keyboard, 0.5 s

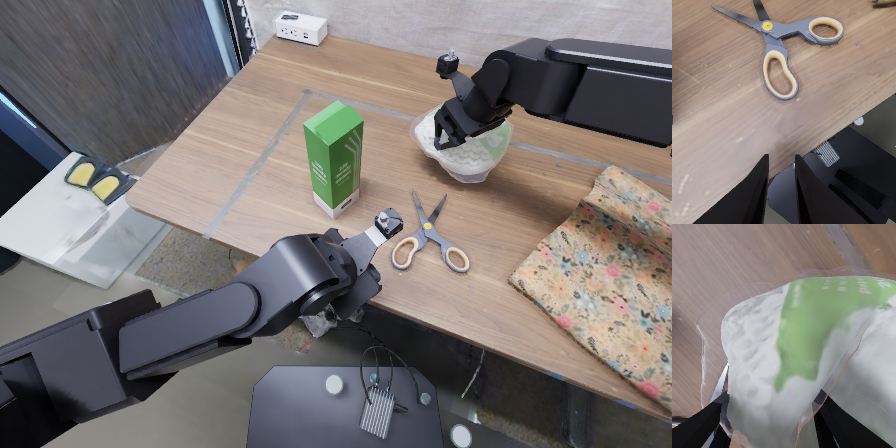R 215 408 418, -14 97 22, 86 1 50, 55. L 43 431 164, 47 82 33, 56 1 -83, 20. Base. Camera 510, 0 87 50, 100 0 0

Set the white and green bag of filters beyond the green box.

R> a115 r2 w59 j1 x43
